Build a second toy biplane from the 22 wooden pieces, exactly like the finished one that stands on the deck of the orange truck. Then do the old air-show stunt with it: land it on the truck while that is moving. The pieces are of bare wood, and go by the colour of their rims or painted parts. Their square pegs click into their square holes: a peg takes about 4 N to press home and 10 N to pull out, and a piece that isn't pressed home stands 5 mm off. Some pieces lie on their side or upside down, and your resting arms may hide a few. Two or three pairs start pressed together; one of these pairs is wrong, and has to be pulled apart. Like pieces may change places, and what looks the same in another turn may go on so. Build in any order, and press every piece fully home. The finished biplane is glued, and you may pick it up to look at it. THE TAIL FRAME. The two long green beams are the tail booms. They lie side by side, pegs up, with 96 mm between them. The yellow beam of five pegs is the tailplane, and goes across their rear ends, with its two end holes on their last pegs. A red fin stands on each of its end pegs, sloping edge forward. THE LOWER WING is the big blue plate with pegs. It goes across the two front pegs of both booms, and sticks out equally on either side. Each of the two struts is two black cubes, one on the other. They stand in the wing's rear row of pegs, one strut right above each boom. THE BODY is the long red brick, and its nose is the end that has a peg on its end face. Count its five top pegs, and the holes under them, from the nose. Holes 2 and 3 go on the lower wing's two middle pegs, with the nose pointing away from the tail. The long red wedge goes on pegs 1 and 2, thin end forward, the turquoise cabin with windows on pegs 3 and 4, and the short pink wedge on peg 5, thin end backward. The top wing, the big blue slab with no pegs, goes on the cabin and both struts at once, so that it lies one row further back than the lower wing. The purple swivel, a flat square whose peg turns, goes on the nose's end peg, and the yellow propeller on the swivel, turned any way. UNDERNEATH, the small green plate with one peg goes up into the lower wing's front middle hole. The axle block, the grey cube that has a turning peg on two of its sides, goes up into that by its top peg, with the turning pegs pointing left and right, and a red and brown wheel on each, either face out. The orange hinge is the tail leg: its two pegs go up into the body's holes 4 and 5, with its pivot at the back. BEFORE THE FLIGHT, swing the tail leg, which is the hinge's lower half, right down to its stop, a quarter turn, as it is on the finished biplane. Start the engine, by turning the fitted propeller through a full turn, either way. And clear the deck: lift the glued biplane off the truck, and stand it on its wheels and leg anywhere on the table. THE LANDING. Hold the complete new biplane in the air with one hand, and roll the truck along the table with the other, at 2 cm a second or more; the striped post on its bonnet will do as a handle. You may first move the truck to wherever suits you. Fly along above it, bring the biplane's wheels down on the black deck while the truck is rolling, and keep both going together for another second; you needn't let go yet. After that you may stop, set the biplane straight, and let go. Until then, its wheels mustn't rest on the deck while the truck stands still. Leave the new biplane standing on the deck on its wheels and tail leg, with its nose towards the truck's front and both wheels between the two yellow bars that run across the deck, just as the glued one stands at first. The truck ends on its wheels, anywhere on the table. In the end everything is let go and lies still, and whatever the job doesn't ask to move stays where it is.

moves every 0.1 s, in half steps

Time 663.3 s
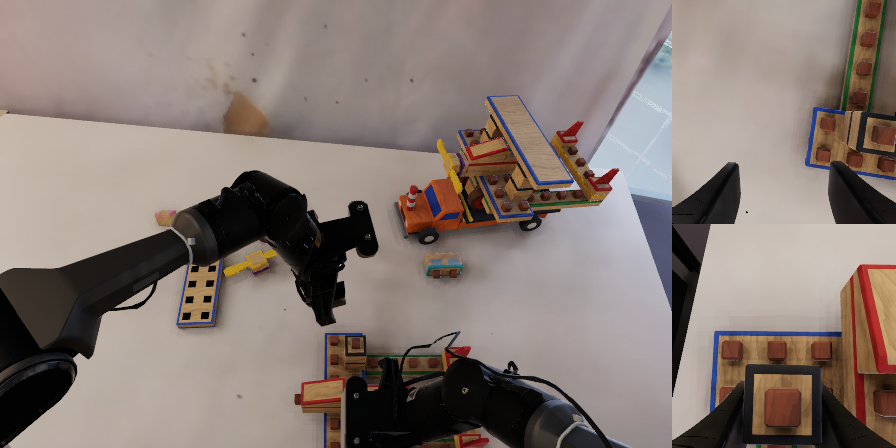C553 R504661285449586500500500600031 L498643333531594511516506401049

R518504498
R514504488
R510504485
R504504485
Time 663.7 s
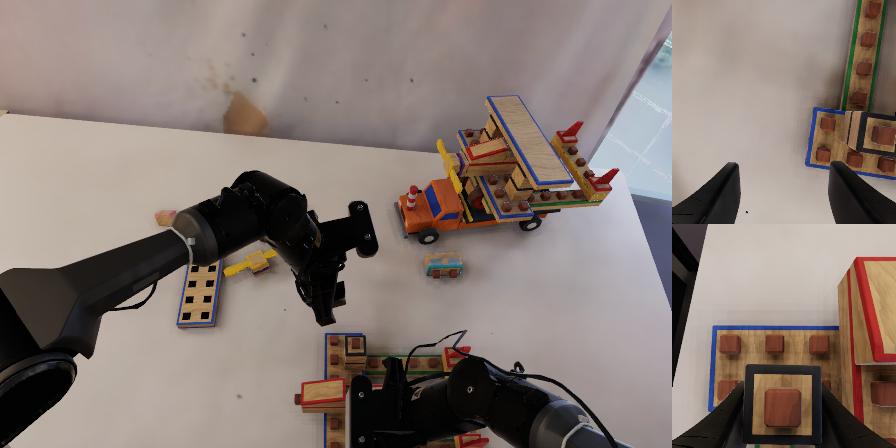C553 R505661286449586501501500600031 L498643333531594511516506401049

R496504488
R501504494
R503506495
R506506497
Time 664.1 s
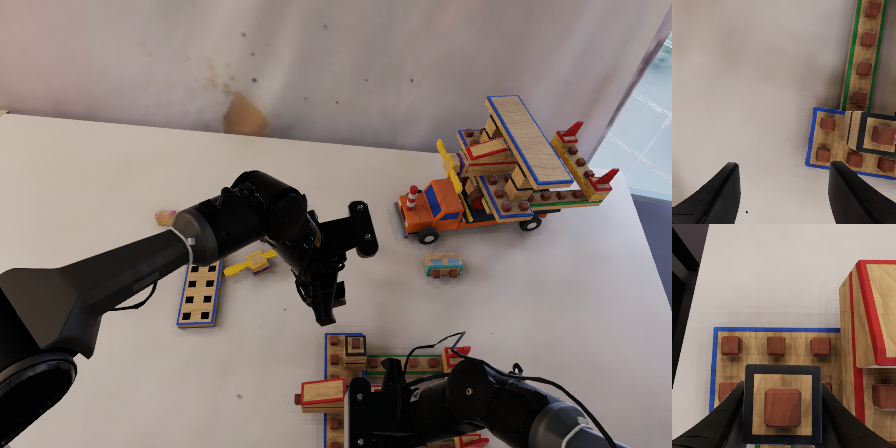C553 R505661285449586501501499600031 L498643333531594511516506401049

R506506497
R506506497
R505504495
R505506495
R505506495
R505506495
R505506495
R502492498498500498490
R500480502500502500490
R500482500498500498490
R502486498
R500488498
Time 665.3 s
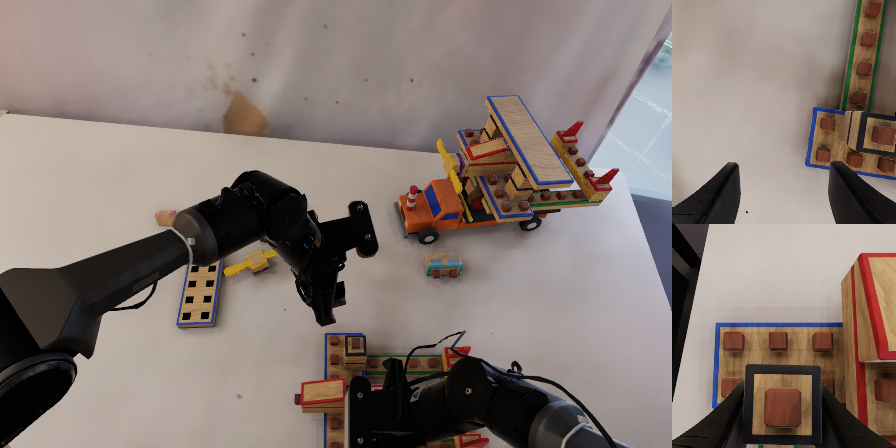C553 R505661285450587500501501600031 L498643333531594511516506401049

R498490500
R498490502
R498490502
R498490502
R498490502
R498490502
R496490501
R496490503
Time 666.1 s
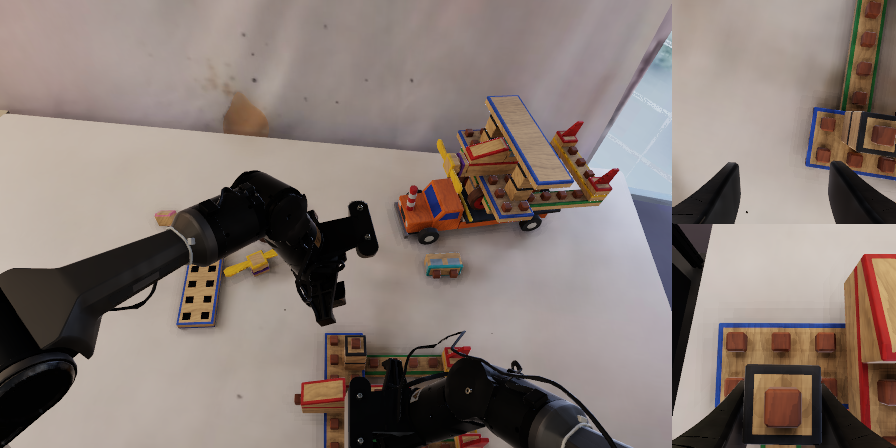C553 R505661285450587499500501600031 L498643333531594511516506401049

R498492502
R498494502
R498496502
hold
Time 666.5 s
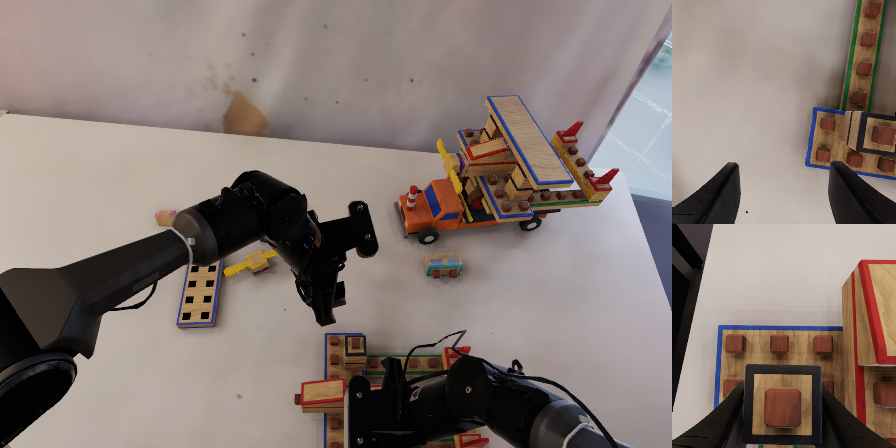C553 R505660285450586500500500600031 L498643333531594511516506401049

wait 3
R502500498
R503500495498500500490
R503502495
R503506495
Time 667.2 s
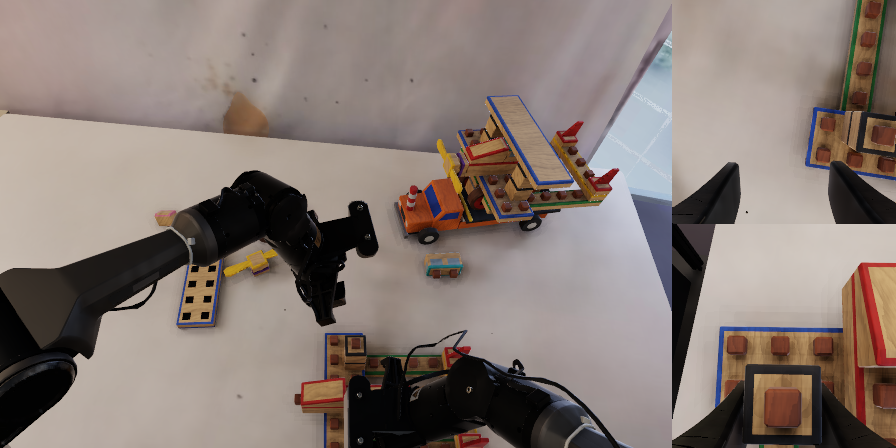C553 R505660285449586499500500600031 L498643333531594511516506401049

R504506497
R504504497
R504504497
R504506497
R504504497
R502504498
hold
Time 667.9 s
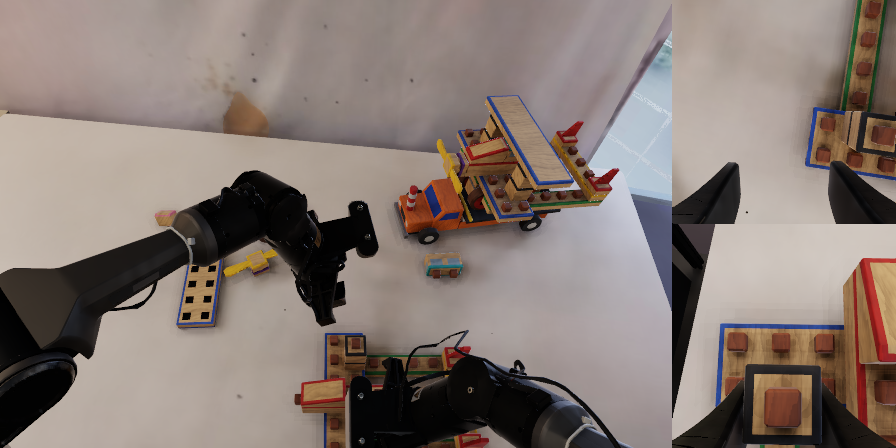C553 R505660285450586499500501600031 L498643333531594511516506401049

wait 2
R500502502
R500504502
R500506502
R500508500
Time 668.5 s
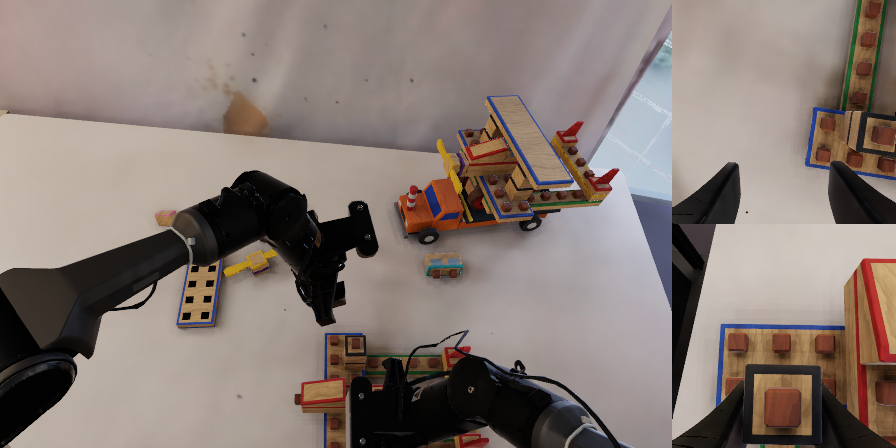C553 R505660285449586499499501600031 L498643333531594511516506401049

R500508500
R500508502
R501508504
R501510504
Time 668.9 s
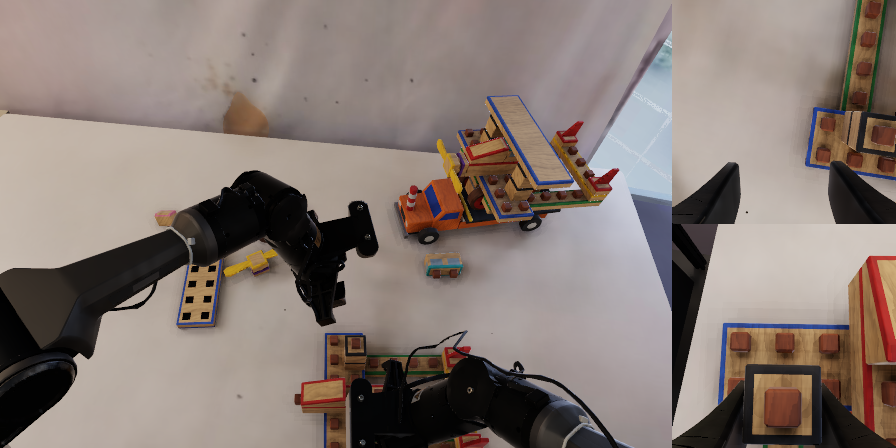C553 R505661284449586498499501600031 L498643333531594511516506401049

R501508504
R501506504
R503506504
R502506502
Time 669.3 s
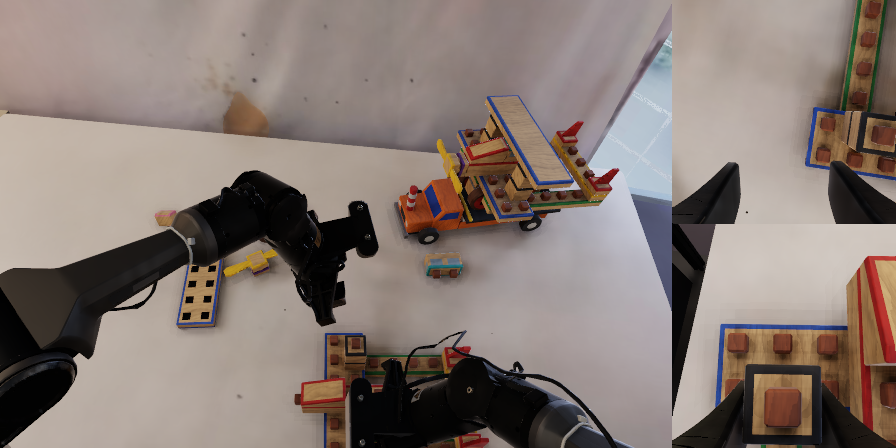C553 R505661285449586499500501600031 L498643333531594511516506401049

R502504502
R502504502
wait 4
R500504500502500498490
R498508498
